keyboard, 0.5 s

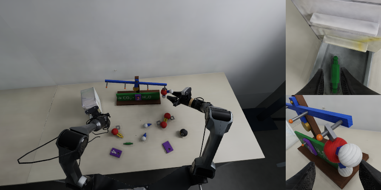R 165 849 571, -80 22 56, 61 32 73, 59. L -347 925 435, -50 75 42, 77 17 62, 23. Camera 983, -2 83 56, 100 3 0

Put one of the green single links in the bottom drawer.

L> x1
